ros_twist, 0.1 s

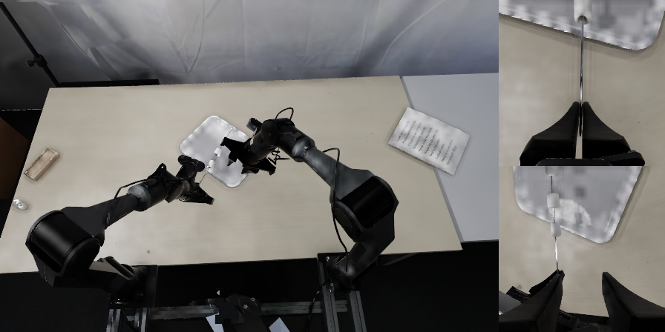R 289 -14 156, 8 45 -89, -37 -82 -45, 41. L 250 122 65, 29 -15 -94, -45 -89 0, 2. Camera -109 -28 925, 46 -2 -89, -5 -100 0

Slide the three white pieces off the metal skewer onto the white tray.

right_twist: {linear: {x: -0.004, y: 0.124, z: -0.116}, angular: {x: 0.02, y: 0.45, z: -0.06}}
right_gripper: {position: 0.040}
left_twist: {linear: {x: -0.144, y: -0.027, z: 0.019}, angular: {x: 0.11, y: 0.18, z: 0.01}}
left_gripper: {position: 0.000}
